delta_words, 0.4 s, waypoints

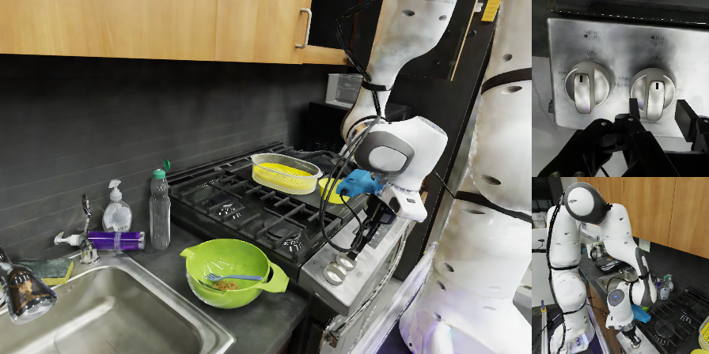R 269 445 659, -21 97 12, 53 1 85, 40. Camera 522, 4 38 92, 99 -11 0

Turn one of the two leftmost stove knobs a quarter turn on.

R left 6 down 13 away 5 tipaway 0 open 1
